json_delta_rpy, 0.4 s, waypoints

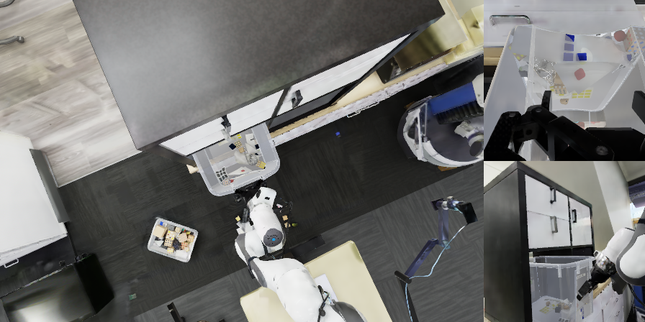R 636 30 171, 63 -2 -78, 3 100 0, 88. Camera 632 47 1383, 7 -3 -100, -43 -90 0

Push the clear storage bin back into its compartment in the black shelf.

{"arm": {"position": {"x": 91.6, "y": -4.1, "z": -6.4}, "rotation": {"roll": -0.2, "pitch": 0.7, "yaw": 1.0}}}
